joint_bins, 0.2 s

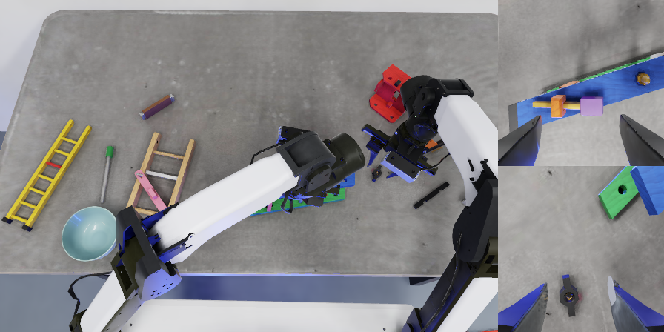R joints 1 113 92 -73 -12 -145, 356 -268 81, -12 19 -97, 58 81 9, 42. L joints -59 127 128 -86 -18 -50, 276 -49 154, 27 9 -96, -12 -98 -13, 53. Camera 13 15 839, 41 1 -91, 2 -100 0

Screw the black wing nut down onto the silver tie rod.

134 125 116 152 152 119 123 128 128 129 127 128 128 156
